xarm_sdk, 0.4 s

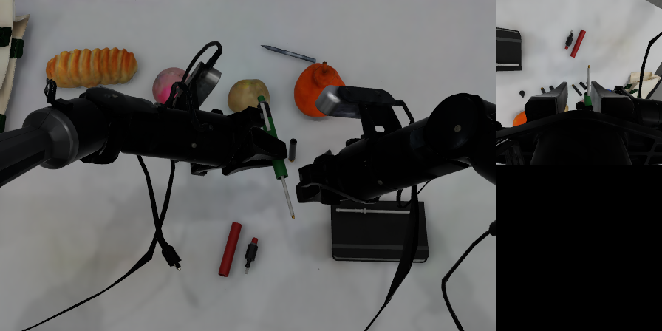R 273 -59 207, 10 54 -84, -22 83 51, 31. L 334 -6 190, 12 -82 -56, -5 55 -83, 15. Camera -1 6 841, 44 2 -90, 0 -100 -3
right.set_servo_cartesian([273.4, -59.5, 206.9, 148.5, 11.7, -172.4])
right.set_gripper_position(266)
left.set_servo_cartesian([334.4, -5.8, 190.0, -123.9, 1.3, -172.5])
left.set_gripper_position(125)

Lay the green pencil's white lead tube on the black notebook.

right.set_servo_cartesian([262.5, -54.5, 213.1, 146.1, 11.3, -174.8])
right.set_gripper_position(275)
left.set_servo_cartesian([323.2, -13.7, 188.2, -123.9, 1.5, -174.5])
left.set_gripper_position(0)
